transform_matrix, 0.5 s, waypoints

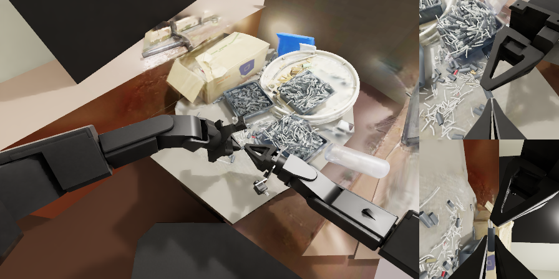R 477 -89 105, 59 80 -8, 8 4 100, 8. L 471 -54 115, 9 -76 -65, -99 -11 0, 2. Base. Camera 217 25 602, 50 0 -86, 1 -100 0
right matrix: -0.803 0.084 0.590 0.477 0.594 0.039 0.803 -0.089 0.044 0.996 -0.081 0.105; gripper: 0.008
left matrix: 0.070 -0.994 0.087 0.471 -0.644 -0.111 -0.757 -0.054 0.762 -0.003 -0.647 0.115; gripper: 0.002
base: 0.000 0.000 0.000

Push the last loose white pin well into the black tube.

right matrix: -0.802 0.081 0.592 0.477 0.596 0.036 0.803 -0.089 0.044 0.996 -0.077 0.107; gripper: 0.001
left matrix: 0.066 -0.994 0.081 0.469 -0.644 -0.105 -0.758 -0.052 0.762 -0.002 -0.648 0.115; gripper: 0.017
